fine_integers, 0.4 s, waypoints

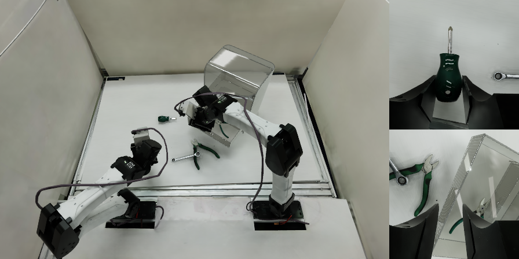R 333 -4 147, 28 39 -88, 95 -24 20, 33. L 211 243 111, 75 18 -64, 23 -97 -1, 34. Camera -184 13 956, 53 2 -85, 0 -100 -3
33344,-402,14711,-22610,-18483,-7250,3330,21096,24341,11093,-27384,-3094,-12804,3411

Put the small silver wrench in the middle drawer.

28558,3604,13597,-19451,-20175,-5771,3404,21117,24324,11108,-27385,-3101,-12821,0
